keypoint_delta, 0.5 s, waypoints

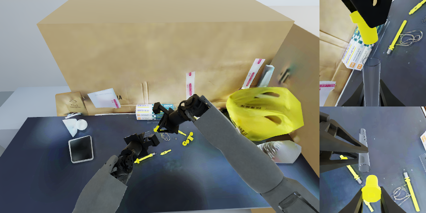R 5 576 418, -64 77 8, 18 5 98, 21. L -68 620 406, 29 43 86, 47 72 -52, 19. Base. Camera 742, 1 72 69, 100 -1 0

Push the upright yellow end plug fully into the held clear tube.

R495503498506502523498500482 L501499501491487510509514491 B500500500
